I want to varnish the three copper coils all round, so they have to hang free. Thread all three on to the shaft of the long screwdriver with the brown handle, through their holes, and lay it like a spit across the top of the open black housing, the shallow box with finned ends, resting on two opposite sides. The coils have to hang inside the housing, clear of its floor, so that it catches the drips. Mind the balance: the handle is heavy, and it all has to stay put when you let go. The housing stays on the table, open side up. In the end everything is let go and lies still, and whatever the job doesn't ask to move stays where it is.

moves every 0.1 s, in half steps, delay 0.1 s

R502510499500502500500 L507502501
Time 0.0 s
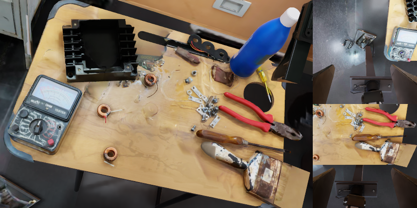C564 R580602309507587549599502484087 L444601333506589545599501485087

R504518500500506500500 L514504501
R508538498500516500500 L523508501
R510546494502528499500 L531510503
R512552489500538500493 L551514505504498500500
R514554488500544500493 L569518505506496499500
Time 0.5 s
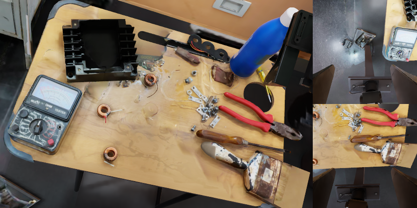C564 R581610310509588547597502477086 L448603333506590544599502484087

R510536490503534501500 L555512499505496497500
R507530489503532501495 L554510497506492499500
R509528492503532498495 L560512501509492500500
R509534492503534498500 L574518502508492498500
R509538492502536499494 L574522502508490498492
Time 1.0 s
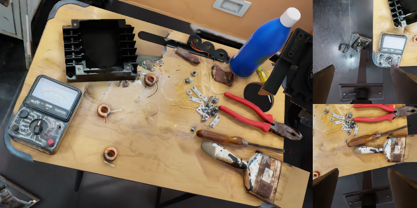C564 R584621309518589543590502457077 L463608335507589546598502481087

R508538493502536499495 L574522502508490498492
R507538496502536499500 L574524502508490498500
R507538496503538498494 L574528504508490498500
R506538494503538498494 L574534509507490501500
R506536494503538498500 L574538509505490502500
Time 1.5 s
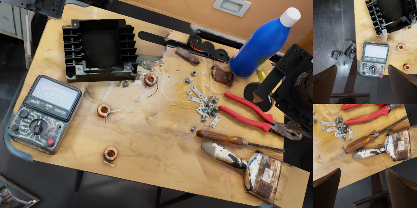C564 R587631308526590536579502439068 L480613335509586551598501482079

R507534496503538498494 L574540509505490502492
R508534498502540496494 L574540509507490501492
R508536498502540496500 L572540510509490500500
R506538499501540497494 L571542508507490501495
R508542498501540497494 L571544508507490501500
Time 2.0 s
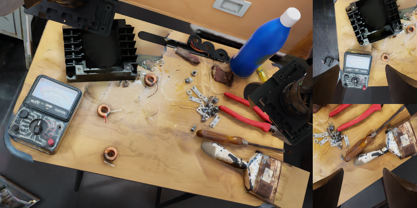C564 R588639307534590529563502422060 L497620337509583555598501483070

R507542501499538498500 L571546508509490500500
R506542499499538498494 L571548508510492501495
R507542501501538497495 L568550507510492501495
R507540501501540497500 L567550508510492501500
R506540499499540498494 L564554508510492501493
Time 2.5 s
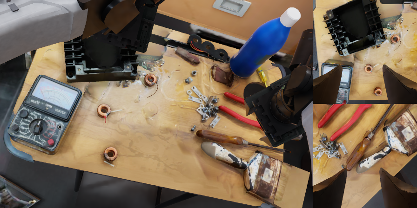C564 R590648306539590520544501410051 L513629338509580560599501484062

R505538502501540497494 L564558508511492503493
R505538502500538496500 L561560507511494503500
R505536502500538496494 L558564504513494502493
R506536499500538496494 L553566504513494502493
R504536500500540496500 L550570504513494502500
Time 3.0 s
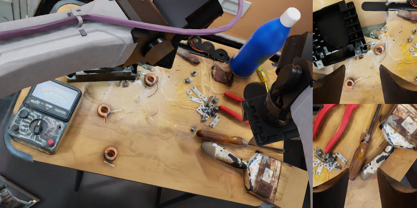C564 R591656305541591509522500402042 L528640340509575565599500485051

R505536502502532495500 L541574504514494504492
R504536502502524495500 L529570502514494504492
R504530500500518496500 L517562502512494505500
R502526499500512496500 L512550500509494504500
R502520499500508496500 L507538501506494503500
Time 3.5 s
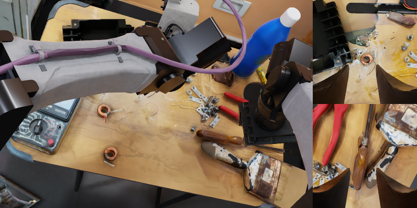C564 R592662305542591502505500400040 L536653340509570571599501487041

R502512499500506496500 L504534500506496503500
R502506499 L503530498506496503500
R503504501 L501530497505498504500
R503504501 L501530497
R503504501 L501530497504498502500
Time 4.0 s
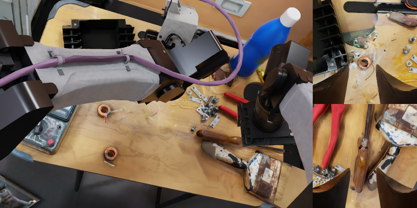C564 R592664305542591501502500400040 L537658341508567573599501488041

R502504499 L501530497
L500530496505498504500
L500524496
L500518496
L498512497
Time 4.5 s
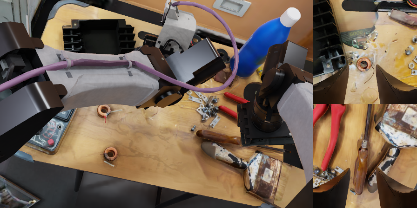C564 R592664305544590500501500400040 L538661341507566574599501489041

L501510497
L501510497
L501510497
L500510496
L499506498
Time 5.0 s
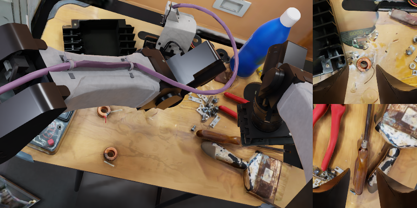C564 R592664305544590500501500400040 L538662341507566575599502489041

hold
hold
hold
hold
R497510499504500500489 L501508502501500497500
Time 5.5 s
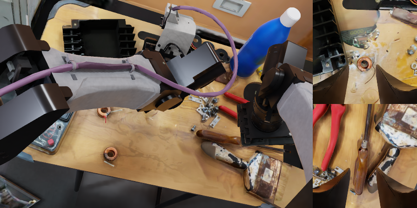C564 R592664305544590500501500400040 L537662340506566575599503490041

R494520501508502498489 L504516502
R490526499510502497494 L499526503501500497500
R491522500514504497500 L499532503501500497500
R495518498510504497500 L497530502
R497512499506504499500 L497528502
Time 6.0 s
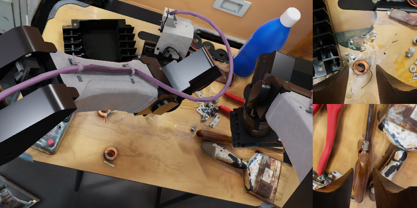C564 R591671305545589504501504400030 L539666341508564577599500490041

R500508504502502499500 L497524502
R502510503497502499500 L495520503498500504500
R501510502 L494514501
R502510503496500500500 L497514502
R504508507497500499500 L497512502498500504500
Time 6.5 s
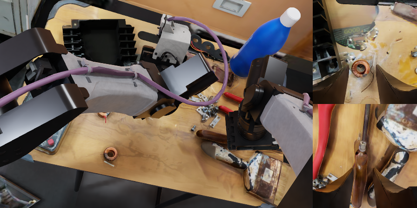C564 R590674304544590502500502400030 L539670341508564576599501490041

R504506507 L497512502
R504504507498500501500 L498510504
R505504509497500499500 L500508504498500504500
R505502509 L500506504
R505500509 L501500506
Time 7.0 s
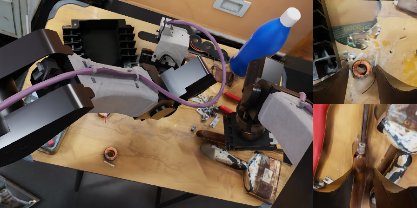C564 R590677304544590500500500400030 L538673341506565576599502490041

R505500509 L501500506
R505500509 L501500506
R505500509 L501500506
R505500509 L500500504
R505500509
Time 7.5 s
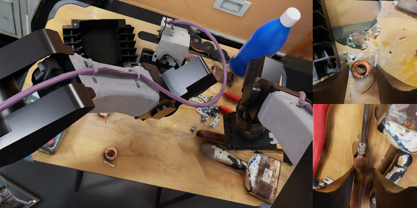C564 R590677304544590500500500400030 L538673341506565575599503490041

R505500509
R505500509
R505500509
R505500509
R505500509
R504500507
R502500508
R499498507
R499498507500502500471 L502500499499502498473
R499498507501502502471 L502500499499502498473
R501498506499502503482 L500500500500502500485
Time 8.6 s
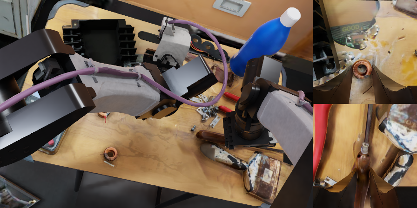C564 R590677304544590500500500400019 L539673341507566575599503489029

R501498506499500503482 L500500500500500500487
R501498506501500502482 L500500500500500500487
R501498506 L500500500500500500487
R501480506 L502482499
R501462506 L504464495
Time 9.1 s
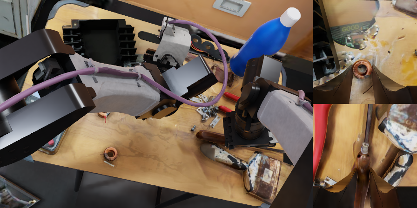C564 R590677304544590499500499400019 L539673341507566575599503489028

R499444507503492501490 L506440494498500492490
R502432512509482500490 L508416498495498480490
R502434515512466498490 L510402497491496464490
R501438513515454498490 L512394500488492450490
R499450507511446499490 L502402496484490443490
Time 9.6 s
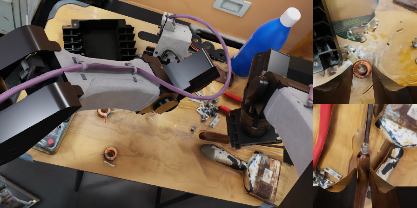C564 R589670304543590501509497400019 L539667339510571570599498487028

R496460500506442499490 L492424486478490446490
R493470488502440499490 L491442475475492448490
R494474485502438499490 L493446472474494446490
R495474487502438499490 L492446470473494444490
R493474488502438499490 L491444468473494444490
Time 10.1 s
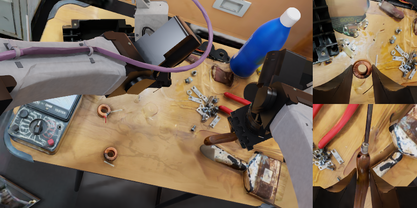C564 R587663305540590519542501409019 L536658337530574560594467495028

R491478489503438501490 L492448465473494444490
R491478492504438500490 L493450463473494444490
R489478493506436499490 L490454462472494447490
R489478493506436499490 L489456460470494448490
R490480494506436499490 L490460462471494445490
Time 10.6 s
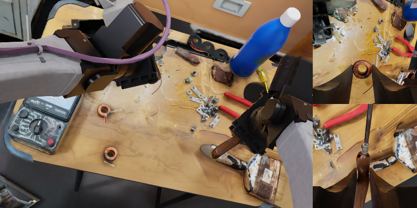C564 R585660304530590532571502430019 L534653332551570550579439506028

R488482495507436501490 L493462463471494445490
R488484495507436501490 L492466461469496449490
R486482496507436501490 L493468463469496449490
R485482497509436500490 L496468465468496447490
R485482497509436500490 L497470467466496448490
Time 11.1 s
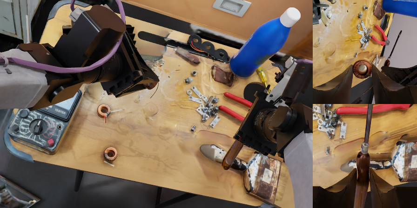C564 R583658303516590541591502459019 L533650327570558542555419520028

R487480501511436499490 L500474468465498451490
R487480501511434499490 L502478471465498451490
R490476506513434499490 L501488477471498466490
R490474510515434498490 L496504481475500484490
R494470517518436499490 L494502490484500493490
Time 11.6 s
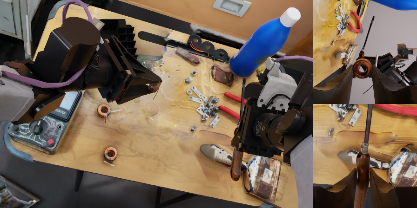C564 R580658301499590543600504493019 L534647323584541536529410533028

R493472520516436500490 L495494496493498495490
R495474519516436500490 L494496497495498496490
R493474520518434499490 L495496496
R496474521518434499490 L496496498
R497474523521436500490 L497494499
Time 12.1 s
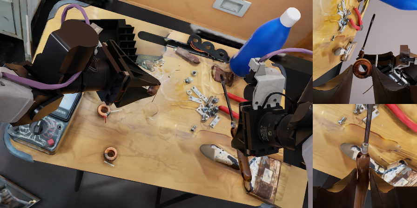C564 R578657300482590540595506530019 L534648322585541534528412538028

R498476524521436500490 L498492501
R498476524521436500490 L498494501
R499478526521436500490 L500492500
R501478527521438500490 L500494500
R503478526521438500490 L500494500
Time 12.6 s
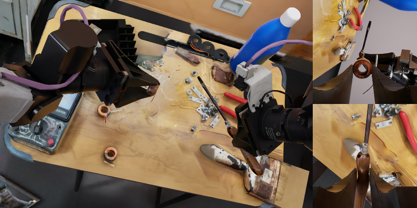C564 R577656300466589531578508562019 L534648322585541534527412538028

R504478528522438502490 L500496500
R504480528522440502490
R505482529523440501490
R506482531523442501490
R507482533522444502490
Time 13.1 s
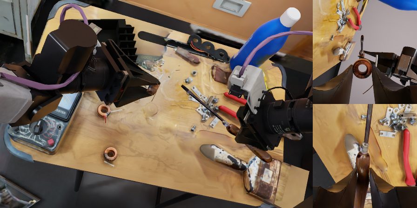C564 R578656301455587518550508586019 L534647322585540534527411538028

R505484529519458501490
R502484524519474501490
R500484516516486500490
R500484512513492502490
R499484510511496503490
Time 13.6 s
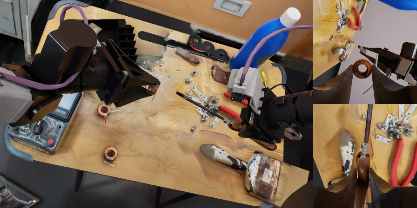C564 R579656303452587513532504595019 L534647322585540534527411538028

R497484511511496503490
R497486511508498502490
R497488506506500503490
R499490503
R500494500
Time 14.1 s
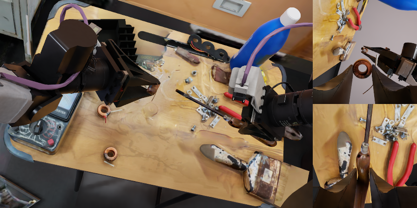C564 R579654304450586514529501596019 L534647322585540534527411538028

R501494502
R500496500
R502496499
hold
hold
hold
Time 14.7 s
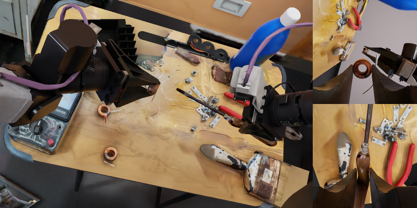C564 R579654304450585516529500596019 L534647322585540534527411538028

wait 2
L507504512498496501490
L515508522498490501490
L525514532498482501490
L531518538496474500490
L532516537496472500490
L527508528496478500490
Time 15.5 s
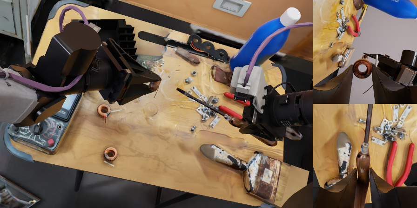C564 R579654304450585516530500596019 L535649325582540541524411539028

L528504521497486499490
L528502514497492499490
L532502507
L532502505
L531502503
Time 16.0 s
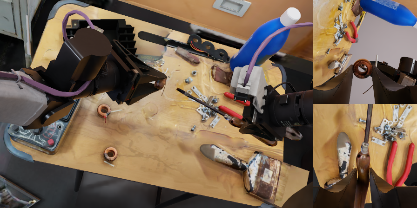C564 R579654304450585516530500596019 L538650326580541545522411541028

L531504503
L525502504
L520502507
L518500508
L518500508
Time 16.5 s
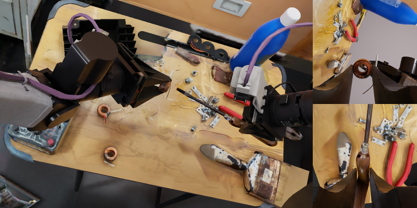C564 R579654304450585516530500596019 L540650325580541544522412541028

L518500508
L512502505
L506504503
L504502502
hold
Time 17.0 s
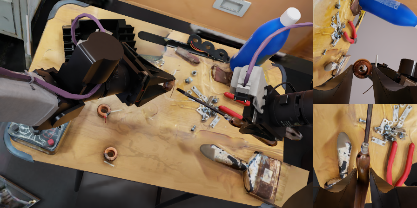C564 R579654304450585516530500596019 L542650326579541545521412542028

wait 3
L503504494500504500490
L506506490
L507506489500504500490
L510502490500504500490
L511500491500504500490
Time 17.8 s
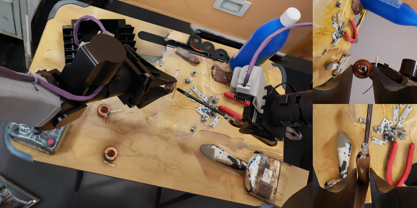C564 R579654304450585516530500596019 L543651325580541544522412542028

L513498495
L509500495
L503502498
hold
hold
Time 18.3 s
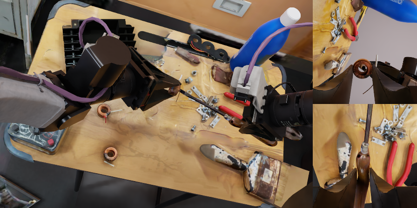C564 R579654304450585516530500596019 L545651324581541543523412542028

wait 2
L504500500500502500490
L508498498
L521498493502506499490
L529498486502508499490
L539502483502510499490
L542502481502512499490
L544502480502512499490
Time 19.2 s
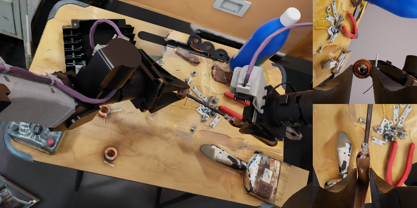C564 R579654304450585516530500596019 L550651323582540540524412540028

L545500477502512499490
L545500477502512499490
L545502477502512499490
L543504478502510499490
L543504478502510499490
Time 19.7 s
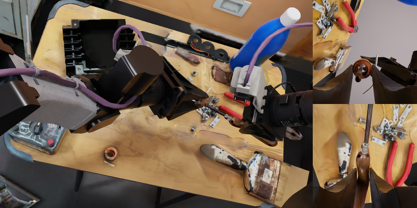C564 R579654304450585516530500595019 L560651319586539534525411538028

L532504484502508499490
L522502490
L509502495
L505500497
hold
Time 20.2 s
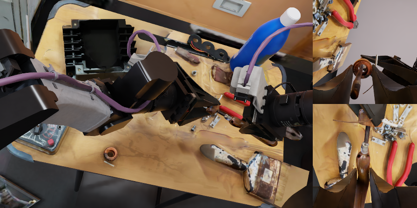C564 R579654304450585516530500595019 L566652316587538531526411537029

hold
L499502498501502502529
L499504498501502502529
L499502498501502502520
L499504498
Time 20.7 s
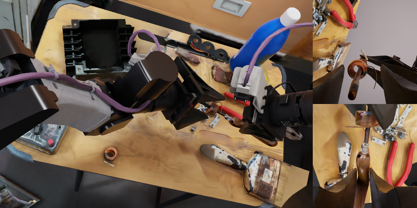C564 R579654304450585516530500595019 L566651316587538531526411536056

L499504498
hold
L484496493
L470490487
L452486484506500515500
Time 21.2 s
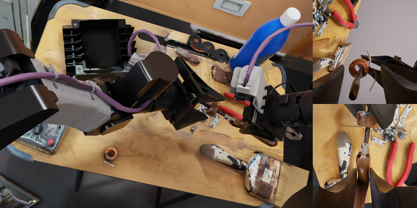C564 R579654304450585516530500595019 L566652316587539531527411536056

L438480484514498529500
L434466493523496533500
L435464502529494534500
L432478506531494538500
L434480510533494539500
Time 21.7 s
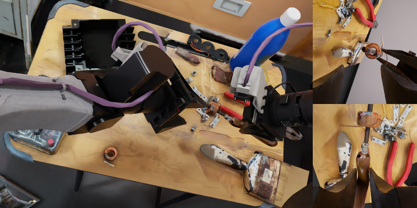C564 R579654304450585516530500595019 L553652312575558532549419532056

L435476516535494538500
L437472522536494535500
L436474525536494535500
L434480526535494538500
L434484526533494539500
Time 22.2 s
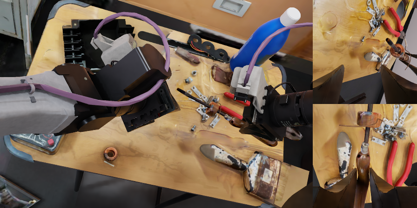C564 R579654304450585516530500595019 L539653312554573541572434522056

L433486528533494539500
L434488530534494540500
L434492530534494540500
L439496530534494540500
L439498530534494540500
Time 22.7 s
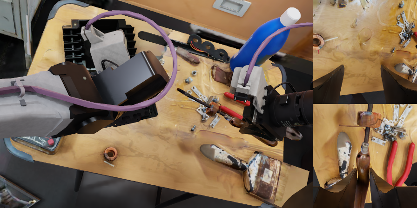C564 R579654304450585516530500595019 L525656314531579553589456514056

L445502529534492543500
L447510528532492544500
L464506525525492532500
L467512523524492530500
L472510520523492528500
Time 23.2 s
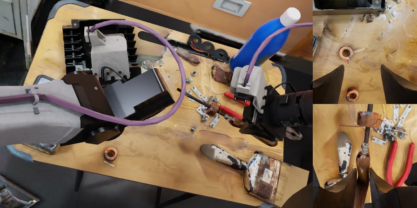C564 R579654304450585516530500595019 L517659317510576564597479510056

L473512517521494529500
L478506517517494522500
L482502517516494516500
L487502514515494514500
L487506510514496517500
